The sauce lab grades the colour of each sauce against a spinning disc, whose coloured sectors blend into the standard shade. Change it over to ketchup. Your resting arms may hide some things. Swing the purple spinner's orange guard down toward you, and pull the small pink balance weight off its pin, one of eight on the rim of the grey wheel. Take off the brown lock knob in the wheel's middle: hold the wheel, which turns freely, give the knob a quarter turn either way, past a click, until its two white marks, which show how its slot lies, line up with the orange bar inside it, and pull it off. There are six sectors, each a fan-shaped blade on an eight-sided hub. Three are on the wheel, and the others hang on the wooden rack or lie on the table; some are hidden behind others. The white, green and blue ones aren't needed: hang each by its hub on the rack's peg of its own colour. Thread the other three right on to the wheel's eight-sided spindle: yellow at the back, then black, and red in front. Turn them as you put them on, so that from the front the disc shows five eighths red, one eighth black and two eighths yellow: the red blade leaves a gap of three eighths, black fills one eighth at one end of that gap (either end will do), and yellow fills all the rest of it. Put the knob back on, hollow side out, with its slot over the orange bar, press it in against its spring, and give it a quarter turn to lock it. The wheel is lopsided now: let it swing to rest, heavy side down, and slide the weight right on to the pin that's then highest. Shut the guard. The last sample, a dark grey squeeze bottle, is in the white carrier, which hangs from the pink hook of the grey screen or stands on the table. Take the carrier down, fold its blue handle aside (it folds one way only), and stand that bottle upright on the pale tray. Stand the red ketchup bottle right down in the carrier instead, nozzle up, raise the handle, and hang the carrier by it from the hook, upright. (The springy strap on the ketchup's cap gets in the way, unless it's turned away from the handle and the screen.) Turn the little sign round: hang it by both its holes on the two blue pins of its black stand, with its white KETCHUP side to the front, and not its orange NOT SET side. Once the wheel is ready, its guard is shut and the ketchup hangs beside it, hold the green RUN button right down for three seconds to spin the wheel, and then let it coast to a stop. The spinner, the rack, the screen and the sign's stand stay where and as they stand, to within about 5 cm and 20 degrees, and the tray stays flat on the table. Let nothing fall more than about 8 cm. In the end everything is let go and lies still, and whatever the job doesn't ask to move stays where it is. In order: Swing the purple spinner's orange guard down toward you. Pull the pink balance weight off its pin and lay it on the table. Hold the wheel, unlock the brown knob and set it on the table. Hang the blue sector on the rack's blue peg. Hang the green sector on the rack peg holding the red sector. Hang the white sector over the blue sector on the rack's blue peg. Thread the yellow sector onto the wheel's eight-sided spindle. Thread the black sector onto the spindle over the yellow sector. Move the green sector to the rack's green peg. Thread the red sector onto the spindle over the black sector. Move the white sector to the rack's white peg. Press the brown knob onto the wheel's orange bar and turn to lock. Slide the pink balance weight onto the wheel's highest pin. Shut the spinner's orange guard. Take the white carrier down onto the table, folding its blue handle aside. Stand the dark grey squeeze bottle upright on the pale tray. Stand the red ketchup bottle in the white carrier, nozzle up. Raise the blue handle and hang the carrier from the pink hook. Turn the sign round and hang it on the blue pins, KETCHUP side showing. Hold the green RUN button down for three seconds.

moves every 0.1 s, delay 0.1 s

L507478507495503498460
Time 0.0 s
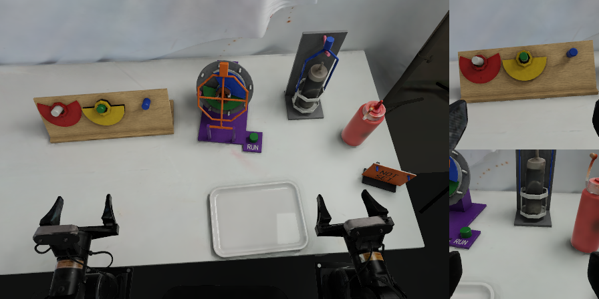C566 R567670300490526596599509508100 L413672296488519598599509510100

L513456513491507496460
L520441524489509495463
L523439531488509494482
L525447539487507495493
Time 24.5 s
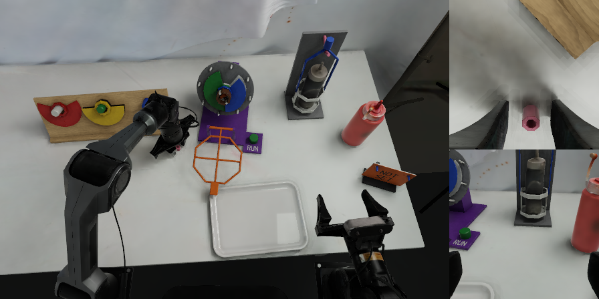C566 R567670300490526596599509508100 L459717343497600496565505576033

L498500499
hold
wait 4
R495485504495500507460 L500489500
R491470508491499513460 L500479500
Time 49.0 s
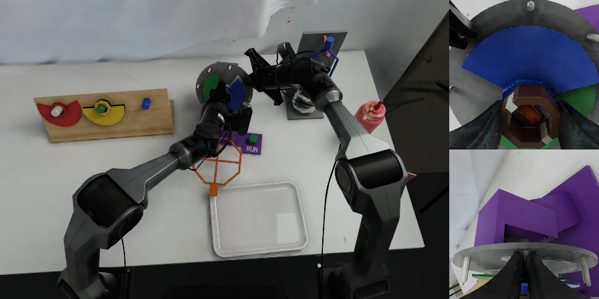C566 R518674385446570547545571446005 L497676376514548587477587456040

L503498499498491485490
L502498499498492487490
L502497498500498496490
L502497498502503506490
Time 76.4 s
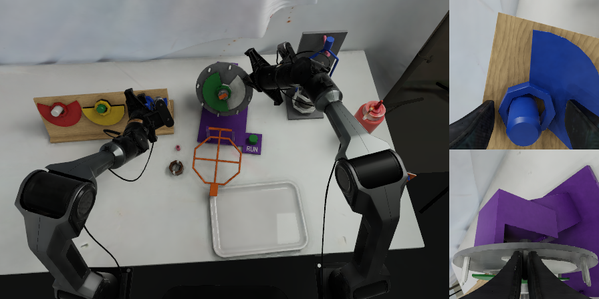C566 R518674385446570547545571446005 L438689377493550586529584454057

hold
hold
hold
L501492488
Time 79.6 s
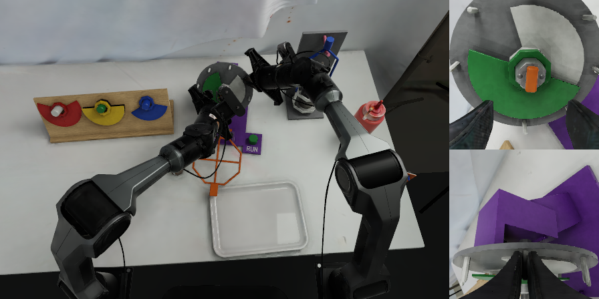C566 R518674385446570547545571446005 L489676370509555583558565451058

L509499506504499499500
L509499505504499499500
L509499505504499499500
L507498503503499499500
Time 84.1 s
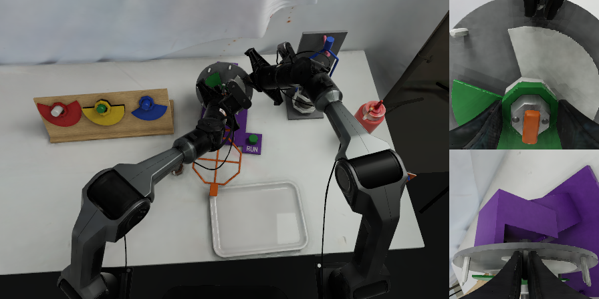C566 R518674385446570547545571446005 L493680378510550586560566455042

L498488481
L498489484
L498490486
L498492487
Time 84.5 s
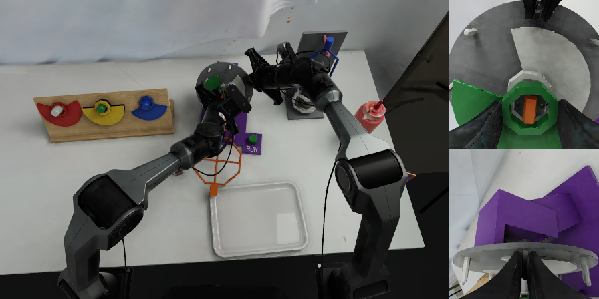C566 R518674385446570547545571446005 L493677374510550586560566455042

L498494489
L498496491
L499497493
L499497494
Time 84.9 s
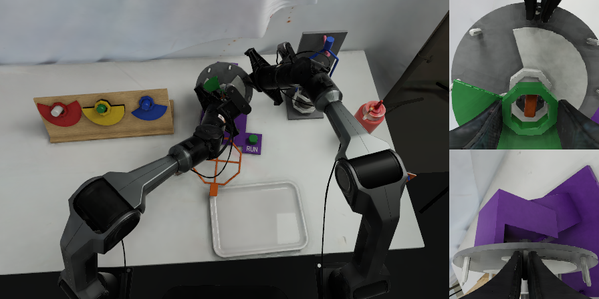C566 R518674385446570547545571446005 L493676372510550586561566455042

L499497495
L499497495
L499497496
L500498497
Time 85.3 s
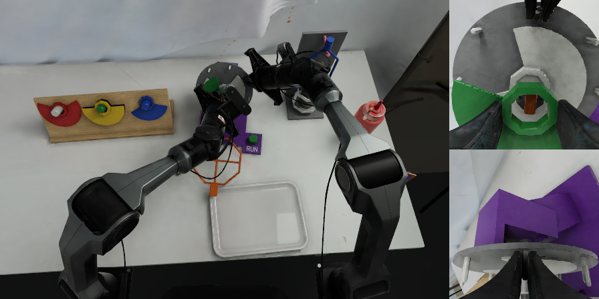C566 R518674385446570547545571446005 L493675371509550586561566456042

hold
hold
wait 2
L485496499498499498490
L471493497496496496490
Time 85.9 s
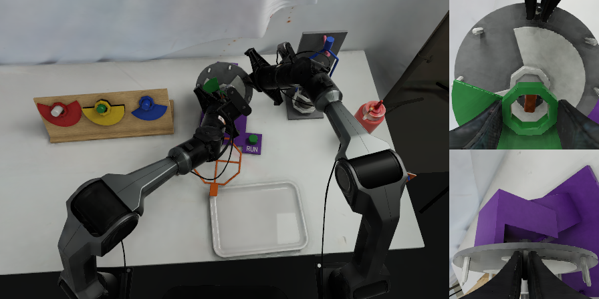C566 R518674385446570547545571446005 L492675370509550586561566456042

L463490497495495495490
L457490501496494494490
L457493504496494493490
L457495506496494492490
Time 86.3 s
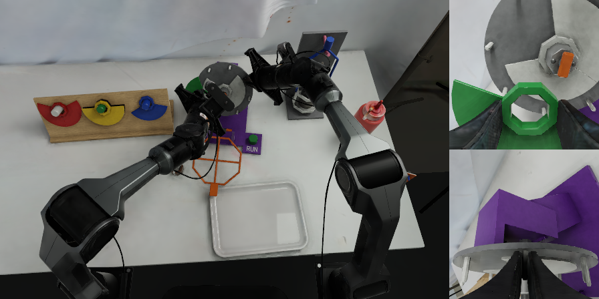C566 R518674385446570547545571446005 L478672369505554584568560458042

L468496505497496494490
L468496506499495493490
L466496507500495492490
L461496508500494490490
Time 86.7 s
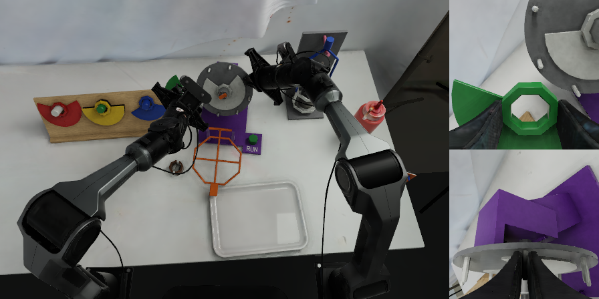C566 R518674385446570547545571446005 L464671370502556583577552463042

L468496507500495492490
L468496507501495492490
L465497507501494491490
L461498507501493489490
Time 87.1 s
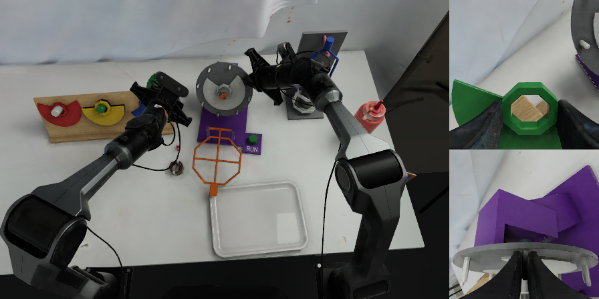C566 R518674385446570547545571446005 L453671371501556583583546469042

L468498507501494492490
L468498506501495491490
L465498505501494491490
L460498505501493489490
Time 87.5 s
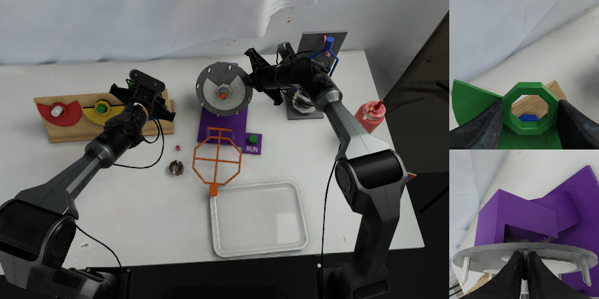C566 R518674385446570547545571446005 L441671372498555583589539476042

L468499504501494491490
L468500502501494490490
L466501500501494489490
L461501500501493487490
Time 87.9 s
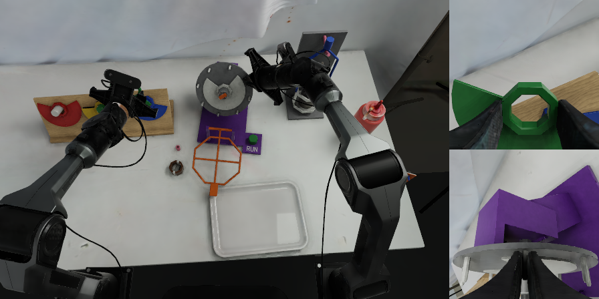C566 R518674385446570547545571446005 L428672371496555583594530485042

L469500500501494490490
L470502497501494489490
L468503493500494488490
L463504490500493486490
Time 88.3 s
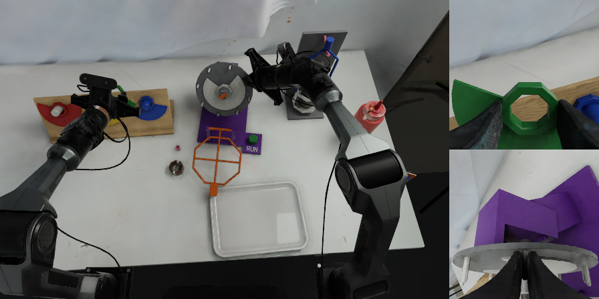C566 R518674385446570547545571446005 L417674369494555583598518494042

L472503492499495489490
L473505490499495489490
L471507488498494488490
L465509486499493486490
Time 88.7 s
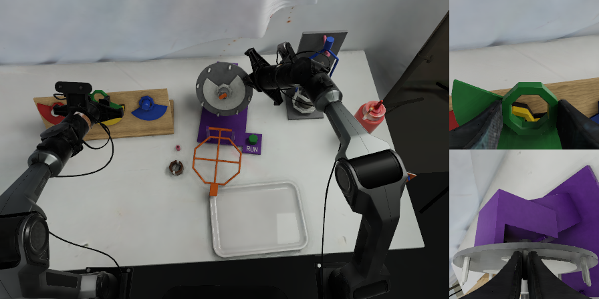C566 R518674385446570547545571446005 L406676365494556583600506503042

L474506490499495490490
L475507489500495490490
L473509488500494488490
L468512486500493486490
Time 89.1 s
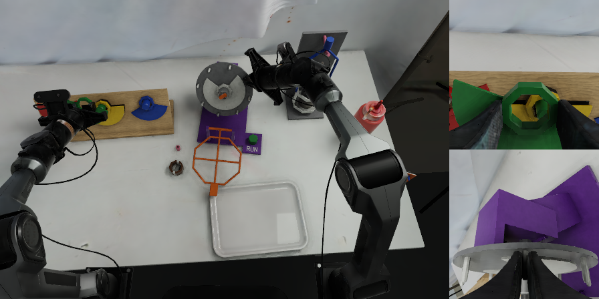C566 R518674385446570547545571446005 L396679360494558581599495512042

L463513487501491485490
L462516489502490485490
L464518491503490485490
L468517496504491488490
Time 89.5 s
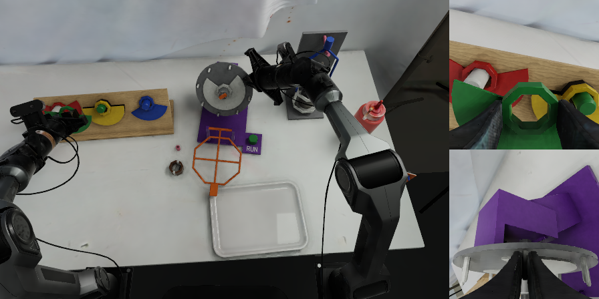C566 R518674385446570547545571446005 L384684354492557582595480524042

L473514501504493492490
L479512505505494494490
L482509505504496496490
L485506506504497496490
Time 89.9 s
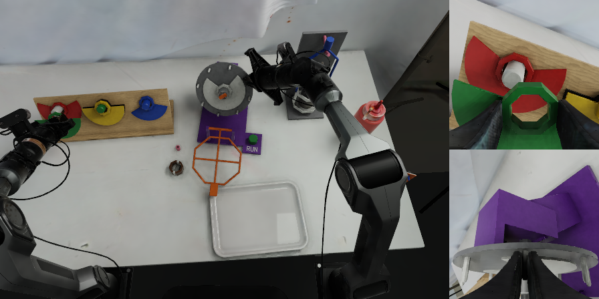C566 R518674385446570547545571446005 L377689354489555582591472531042

L487504505504498497490
L490502506504498498490
L494501508503499499490
L497501510
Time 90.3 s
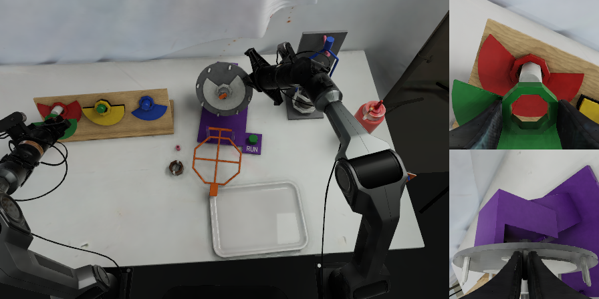C566 R518674385446570547545571446005 L373691354487554583589469534042

L499502510
L499503509
L500503510
L501501508
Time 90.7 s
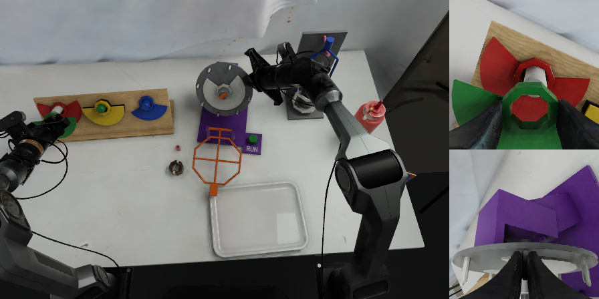C566 R518674385446570547545571446005 L373692356487554583589469535042

L501500507
L500500505
L500500505
L500500504
L500500504
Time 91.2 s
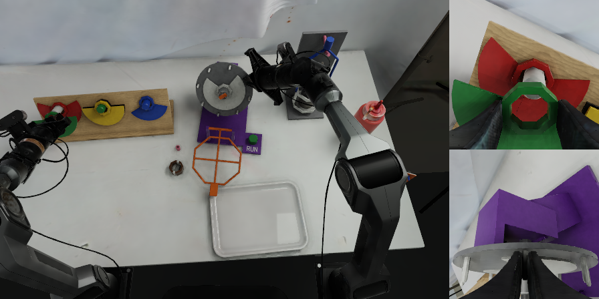C566 R518674385446570547545571446005 L373692356487554583589469534042

L500499504
L501499503
L501498502
hold
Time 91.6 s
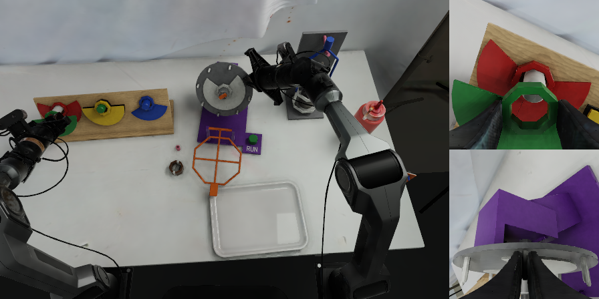C566 R518674385446570547545571446005 L373692357487553584589469533042

hold
hold
hold
L498497501502503500490
L497494503503505500490
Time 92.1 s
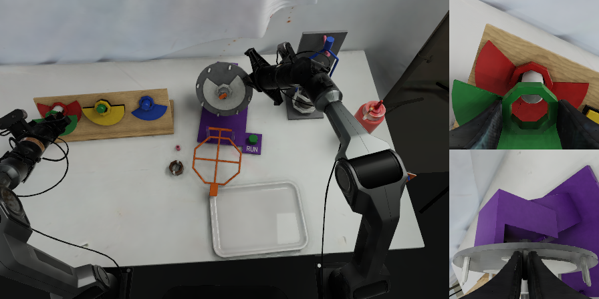C566 R518674385446570547545571446005 L373691358488553584589468532042

L498495503503505500490
L499498501
L500501500
L500502500
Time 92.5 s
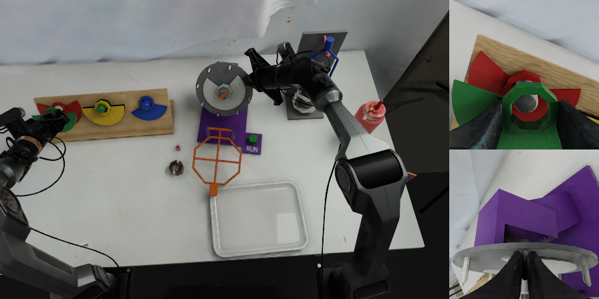C566 R518674385446570547545571446005 L373690359492550586591468527042

L499502500
L499502499
L499501499
L499501499
L499501499
hold
L499503499
L498505500499499500490
L499506502
L498505504
L497504505
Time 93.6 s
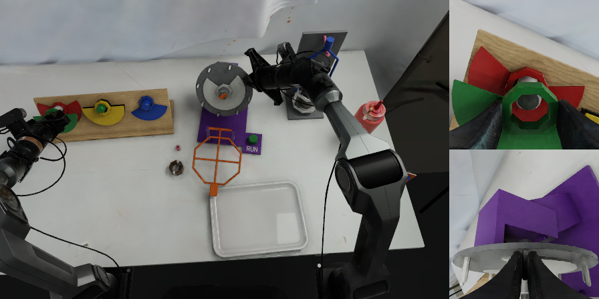C566 R518674385446570547545571446005 L373692360492551586590467528042

L498503506
L499506512
L500509517
L500509515
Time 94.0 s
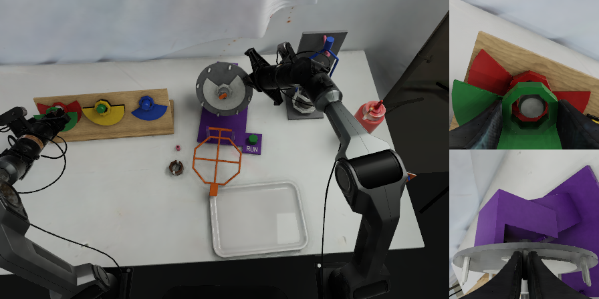C566 R518674385446570547545571446005 L372693363492550586590467528042

L500507510
L499503504500499501517
L499501502500499501517
L500501501500499501512
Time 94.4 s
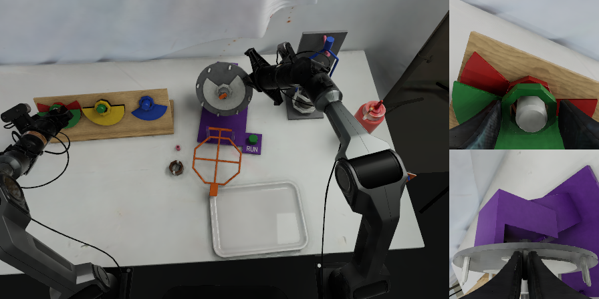C566 R518674385446570547545571446005 L372695365491550586590467528056

hold
hold
L500502499
L500503499
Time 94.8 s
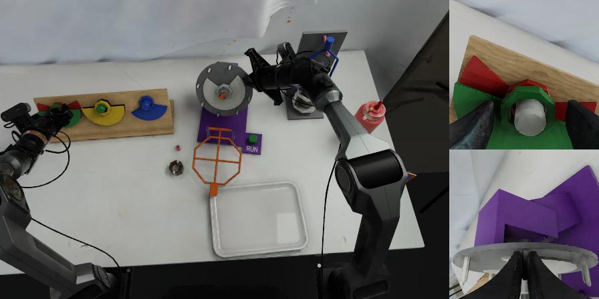C566 R518674385446570547545571446005 L372694366491550586590468528057

L499497490
L499492482
L510485474498501500500
L520480471498503500500
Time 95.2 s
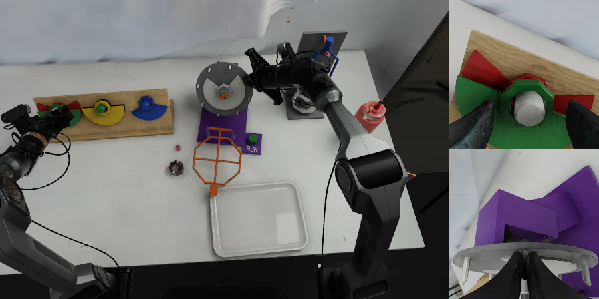C566 R518674385446570547545571446005 L373693362491551586590468529057

L526479472497505501500
L530482474496506501500
L534484475495506502500
L538485475495506502500
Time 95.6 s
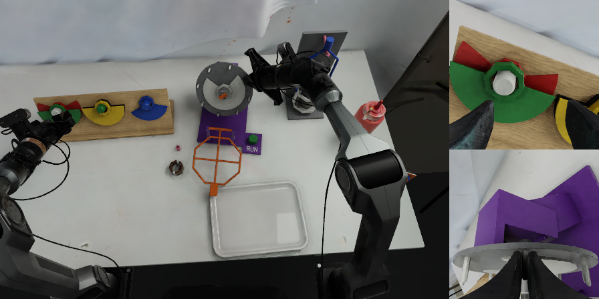C566 R518674385446570547545571446005 L383685353495554584593471524057

L526491482496504502500
L527491484497504503500
L530491484497505505500
L537488482497506507500
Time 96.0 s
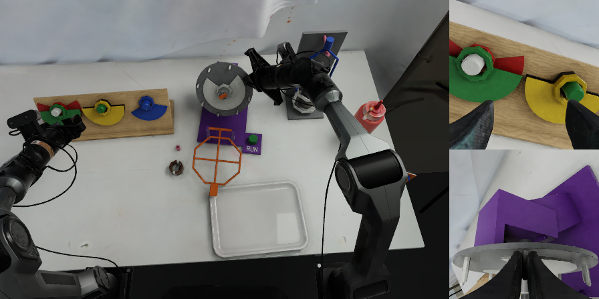C566 R518674385446570547545571446005 L392682349498556583594474520057

L540487488498506508500
L541488494499506509500
L541489499500506509500
L527494499500504507500
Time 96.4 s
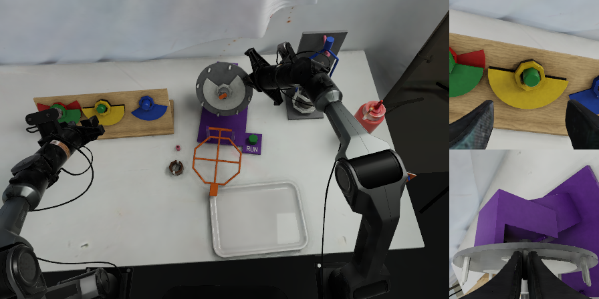C566 R518674385446570547545571446005 L406677348500556583598483512057

L526495502500503506500
L530495505500504507500
L537492508500504508500
L525491507501502506500
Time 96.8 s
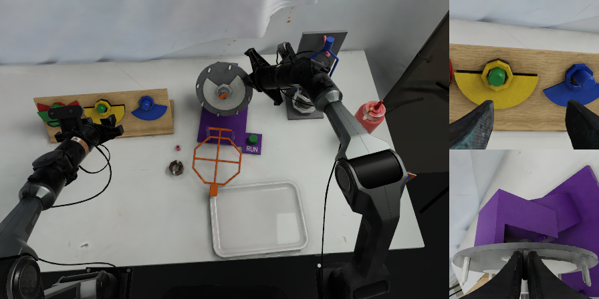C566 R518674385446570547545571446005 L417675350501557582599490506057

L525492506501502505500
L530494505500504506500
L538494505500505507500
L526496504500503506500
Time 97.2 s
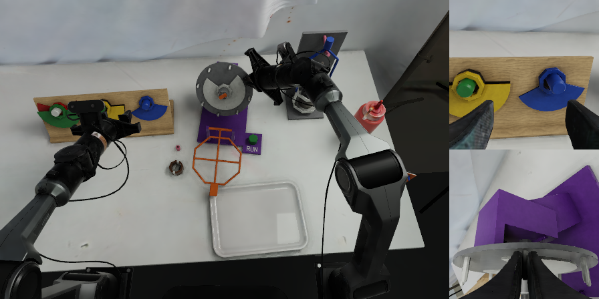C566 R518674385446570547545571446005 L428673353502556583600496500057

L526497502499503505500
L530498502499503505500
L538498502499504506500
L527499501499503504500
